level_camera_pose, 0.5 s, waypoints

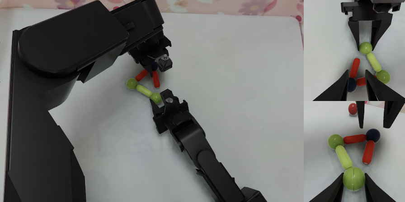R 73 771 194, -42 54 72, 86 0 51, 33. L 62 709 261, 28 85 -45, -87 2 -50, 29. Camera 790, 7 97 24, 100 -7 0
R518693298458554572586500551033 L515677315528585455413502450029

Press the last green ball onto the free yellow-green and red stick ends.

R518693298458554572586500551023 L518680317512589455403501476030
